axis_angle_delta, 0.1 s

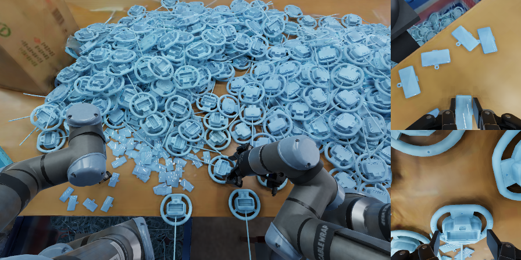R 284 -113 44, 15 38 -91, -93 38 1, 69. L 256 341 21, -26 23 -94, 66 75 0, 28. Camera 78 -1 750, 45 0 -89, 0 -100 0

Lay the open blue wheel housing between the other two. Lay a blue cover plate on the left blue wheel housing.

right position: 0.1 0.2 -0.4; gripper: 6.8
left position: -0.3 0.3 -0.1; rotation: 0.29 -0.89 -0.36 0.2; gripper: 2.9
